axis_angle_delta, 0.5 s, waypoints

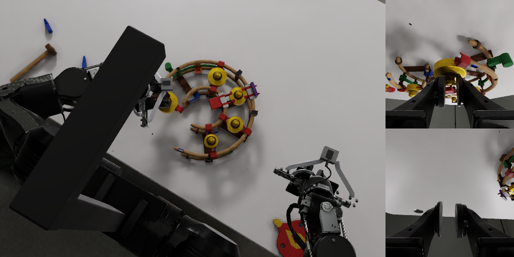R 276 -271 200, 57 5 -82, -11 99 -1, 19. L 264 115 87, 32 -50 -81, 84 55 -1, 16. Camera 38 -107 1193, 18 11 -98, 53 -85 0

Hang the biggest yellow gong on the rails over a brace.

right position: 0.0 0.0 -0.1; rotation: 0.54 -0.69 0.49 0.4; gripper: 1.9
left position: 1.1 0.0 0.0; rotation: -0.34 0.11 0.93 0.6; gripper: 0.0
